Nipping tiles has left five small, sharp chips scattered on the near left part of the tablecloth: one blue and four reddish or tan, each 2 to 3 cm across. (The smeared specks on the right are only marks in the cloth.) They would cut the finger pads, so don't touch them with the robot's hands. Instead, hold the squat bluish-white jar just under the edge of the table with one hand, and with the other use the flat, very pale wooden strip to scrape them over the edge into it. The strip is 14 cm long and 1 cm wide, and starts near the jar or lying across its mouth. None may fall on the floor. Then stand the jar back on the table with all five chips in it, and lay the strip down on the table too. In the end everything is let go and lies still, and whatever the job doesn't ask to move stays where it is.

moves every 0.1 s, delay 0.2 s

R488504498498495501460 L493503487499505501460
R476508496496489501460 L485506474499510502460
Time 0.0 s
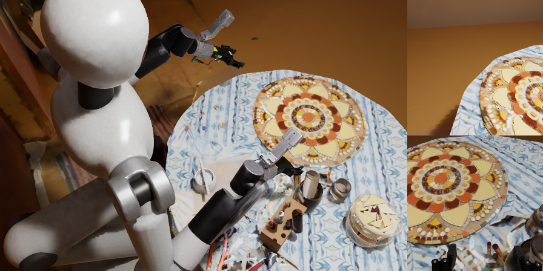C558 R571756387565556551563499422070e476749302 L534755496578557527536496407070e414746455

R472511494495487501462 L480509469499512503468
R472512493495487502482 L480510469499512503487
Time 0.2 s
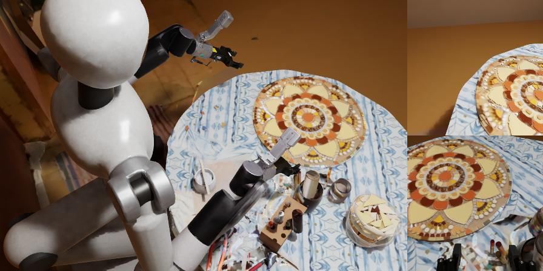C558 R568757387561557554566499425049e475748299 L533755492579557523531495405049e412746456

R473511493495488502492e506475463 L481509470499512503500e469489516
R474511493495488501500e508472463 L481509469499512503500e470486518
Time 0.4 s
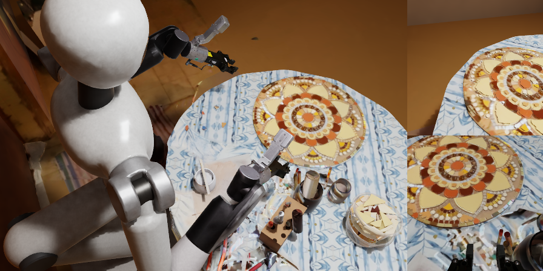C558 R563758386557559557572498430028e475745294 L530756487580558518525495403031e407745457

R473512492494487501500 L480509471500512503500
R471513494495487502500 L481509470499512502500
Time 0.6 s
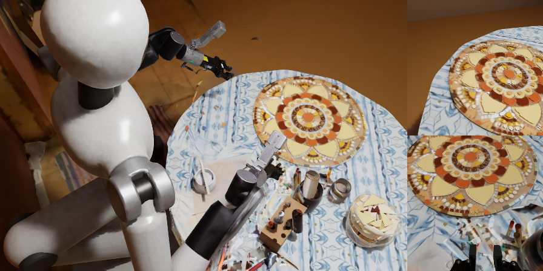C558 R557761385550562561579497439021e476739285 L526758479580560508515494401027e401743460

R473511493495488501500 L481509470499512502500
R472512493495487501500 L480510469499513503500
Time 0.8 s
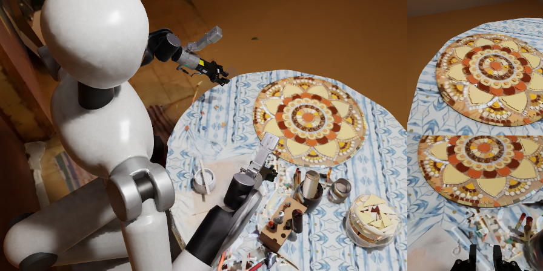C558 R551763385543564563584496446021e478734279 L522759473579561501506493400027e395740463

R473511494495487501500 L481509469499512503500e480481516
R473511493495488502500 L481509470499512503500e482481516
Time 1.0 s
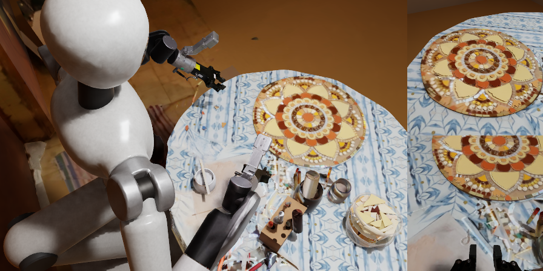C558 R545765384537566565589495454021e478729275 L518761467578562493497492400027e391738465

R472511493495488502500e511473484 L480509470500512503500
R473511494495488501500e512474486 L481509470500512502500
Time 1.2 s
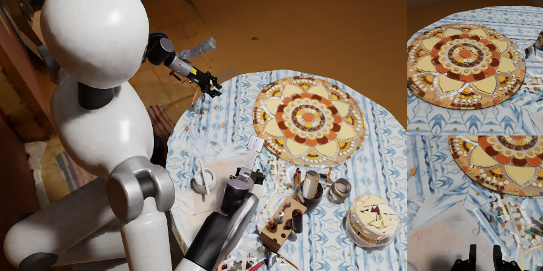C558 R540767383530569566593495463021e480725271 L515762461576563486489491401027e388734468

R472511494495487501500 L481509469499512502500
R470511494495486502500 L480509469499512503500
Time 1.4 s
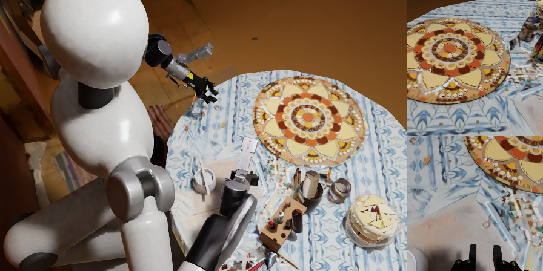C558 R535769382524571566595495470021e481720268 L511764454574564479481490402027e385731470

R471512494495487502500 L481508470499512503500e493485512
R472511494495488501500 L481508470499512502500e495485512
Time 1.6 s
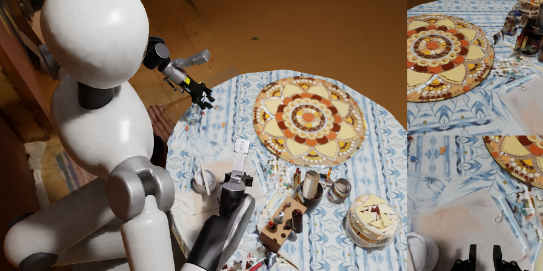C558 R529771381517573566598495480021e484715266 L507766448571565472473489404027e383729472

R471511494495487502500 L481508470499513502500
R471511494495487502500 L481508470499512502500
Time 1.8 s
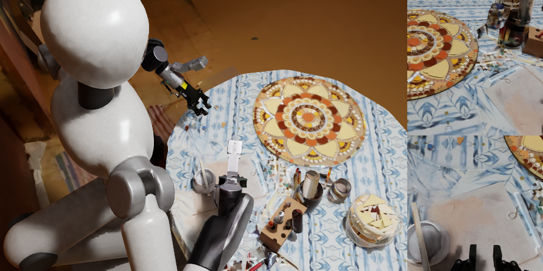C558 R523773380511575565599496489021e486712265 L503767442567566466465487407027e382726474

R474510494496488501500 L482507470499512502500
R473509495496488501500 L481507468499513502500
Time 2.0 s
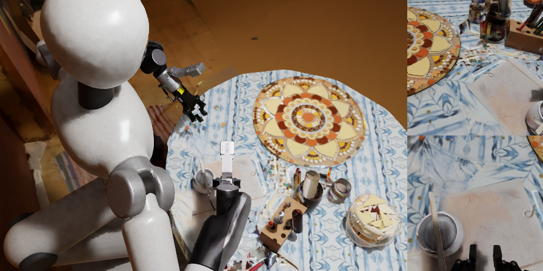C558 R517775379504578563600497498021e488709264 L499769436563566459457486411027e381724476

R474510495496488502500 L482507470499512502500
R482506497497491501500 L482507470499512502500
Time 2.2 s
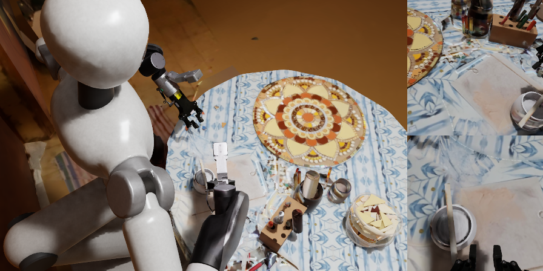C558 R512777378498579561600498506021e490706264 L495770429558567453449484415027e381723477

R490504498498494500500 L482507470499512502500
R491503499498495500500 L482506470499512502500
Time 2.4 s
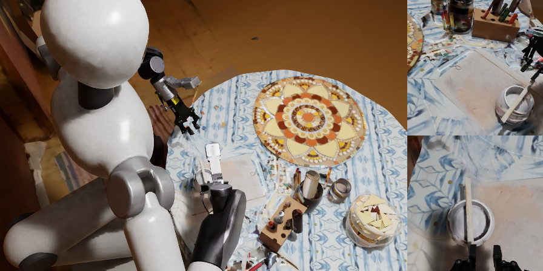C558 R507779377492581558599500514021e493705264 L492772423553567448443483420027e381722477

R495501499 L490503482500507501500
L493502485500506501500
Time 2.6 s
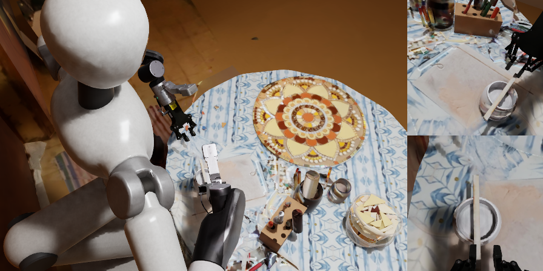C558 R505780377490582557598500518021e494704265 L488773417547568443436481425027e382723478

L491504484499507501500
L490504482499507501500
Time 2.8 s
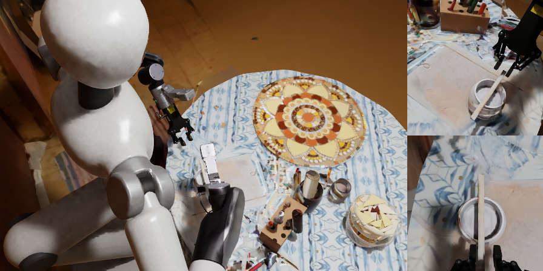C558 R504780377489582556598500519021e494704265 L486774414543568441433480428027e383723478

L493503486499505501500
L494502489499504501500
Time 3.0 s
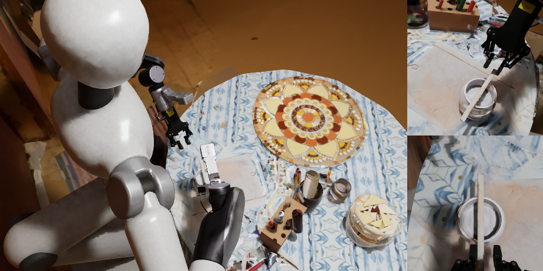C558 R504780376489582556598500519021e494704265 L484775410540568438429479432027e384723478

L495502492500503500500
L497502495
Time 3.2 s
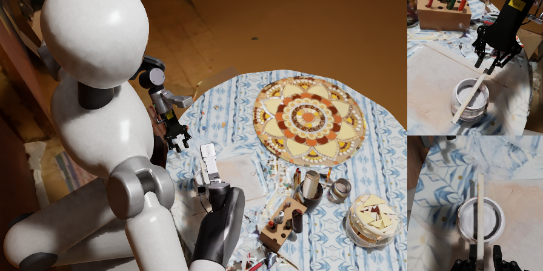C558 R504780376489582556598500519021e494704265 L482775407537568436427478435027e385724478

L498501495500502500500
L497501494500503500500
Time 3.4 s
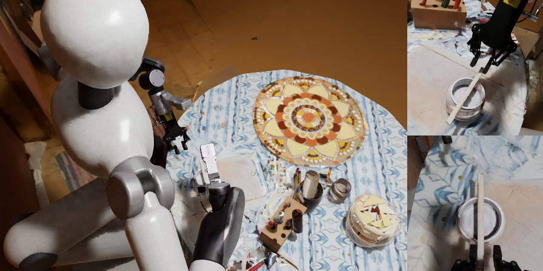C558 R504780376489582556598500520021e494704265 L481776406536568436426478436027e385724478

L497501493
L497501493500502500500
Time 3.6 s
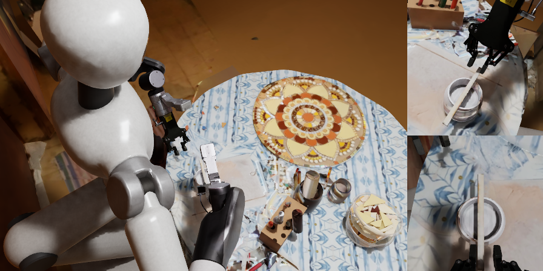C558 R504780376489582556598500520021e494704265 L480776405535568435425478437027e386724478

L497501494499502500500
L499500497
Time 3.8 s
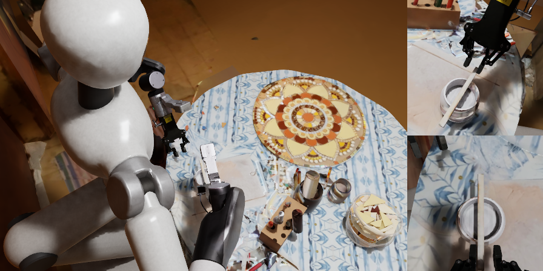C558 R504780376489582556598500520021e494704265 L480776404534568435425478438027e386724478

hold
hold
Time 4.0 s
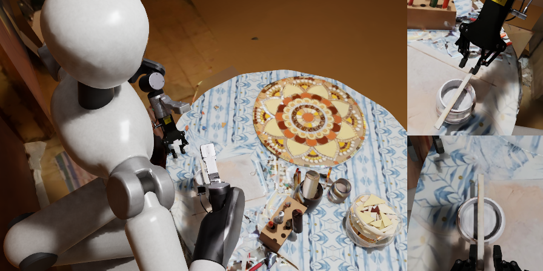C558 R504780376489582556598500520021e494704265 L479776403533567434424477439027e386725478

hold
hold
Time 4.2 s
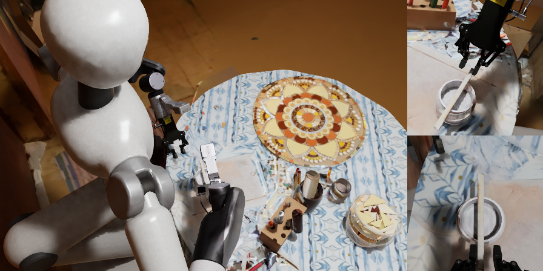C558 R504780376489582556598500520021e494704265 L479776403533567434424477439027e386725478

R499505497500501500500
R498508494
R498510492
R499508493
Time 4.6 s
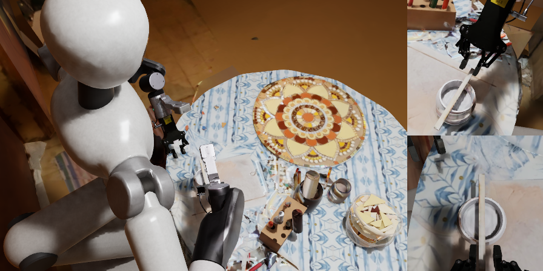C558 R504780376489582557598500519021e494704265 L479776403533567434424477439027e386725478

R500508496
R501508498
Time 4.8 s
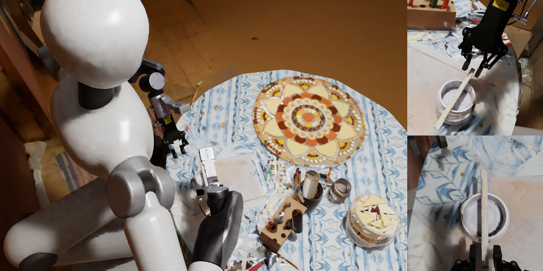C558 R503782375489582556598500519021e494703264 L479776403533567434424478439027e386725478

R501506500
R502505501
